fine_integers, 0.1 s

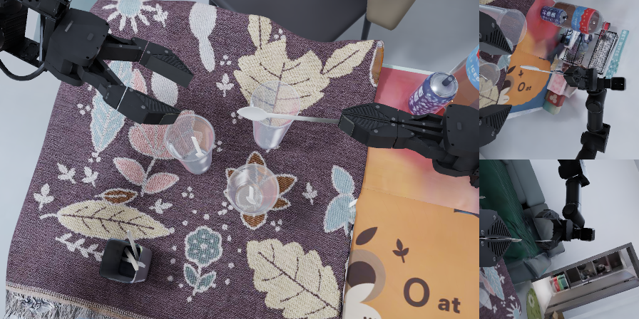R 438 -106 332, 4 100 -6, 92 -6 -38, 1. L 425 127 338, -15 -92 -37, -92 -1 40, 67. Camera 206 3 923, 24 5 -97, 19 -98 0
43847,-10584,33226,-14434,-9348,-9230,115,42528,12713,33800,16018,-12019,6262,6702

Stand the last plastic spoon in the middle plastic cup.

44436,-10100,34016,-15618,-10503,-9097,0,42645,14934,34250,16046,-11964,6308,10730
